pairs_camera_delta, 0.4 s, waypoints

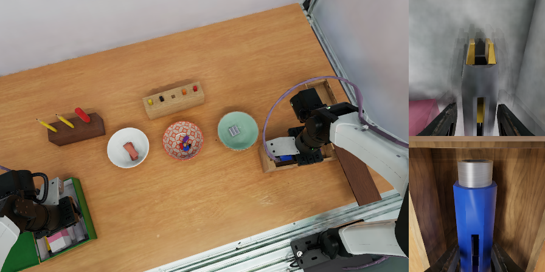R 262 53 757, 1 36 93, -18 -92 35, 24. L -355 219 704, 8 29 95, 90 -43 6, 36. Camera 759, 0 -31 -95

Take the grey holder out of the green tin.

R: position x=-1 y=+0 z=+1 rotation rx=+0.1 ry=-0.5 rz=+0.2 grip=-11 | L: grip=+1
